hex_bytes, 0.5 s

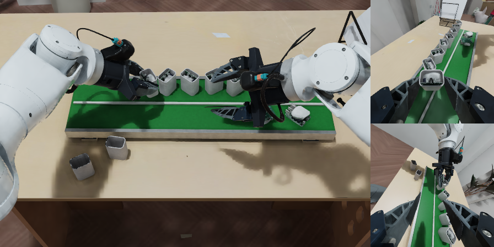R 43 685 541, -78 56 28, -2 -47 88, 49. L -103 764 644, 64 69 35, 48 1 -88, 42. Camera 869, -2 82 57, 100 2 0

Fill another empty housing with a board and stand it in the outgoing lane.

72980876F6FF72453160E7A068A883A1881D606FFF
